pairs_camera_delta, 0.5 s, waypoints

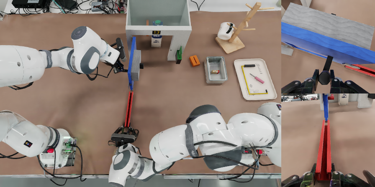R -82 195 1020, 7 -62 78, 100 7 -4, 27. L -109 -145 946, 37 25 90, 24 91 -35, 23. Camera 1043, -1 -35 -94

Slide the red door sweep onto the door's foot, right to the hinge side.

R: position x=+1 y=-9 z=+5 rotation rx=-0.2 ry=-0.3 rz=+0.1 grip=-27 | L: position x=+0 y=+0 z=+0 rotation rx=-0.2 ry=-0.1 rz=-0.1 grip=-23
